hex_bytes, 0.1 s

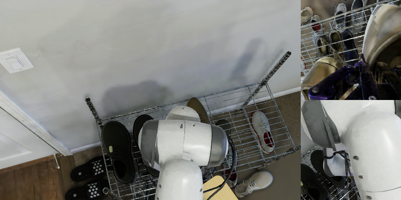R 161 1428 270, 11 99 0, -99 11 4, 9. Camera 1256, 0 93 36, 100 0 0

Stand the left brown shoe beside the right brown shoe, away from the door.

7C87E3763800800800FFF
